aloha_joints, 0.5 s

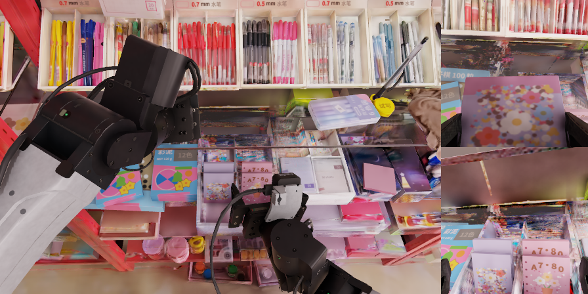R joints 45 53 17 21 32 17, 276 -76 184, 95 21 -22, 18 -97 -16, 97. L joints -32 81 92 -57 -20 -25, 345 88 328, 74 -5 -67, 0 -100 8, 74. Camera 5 8 712, 57 -2 -82, -2 -100 1
[-0.550, 1.406, 1.607, -0.988, -0.352, -0.441, 0.75, 0.791, 0.924, 0.294, 0.368, 0.556, 0.304, 0.99]

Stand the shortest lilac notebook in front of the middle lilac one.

[-0.447, 1.482, 1.837, -1.163, -0.002, -0.566, 0.69, 0.711, 0.805, 0.336, 0.464, 0.253, 0.245, 1.00]
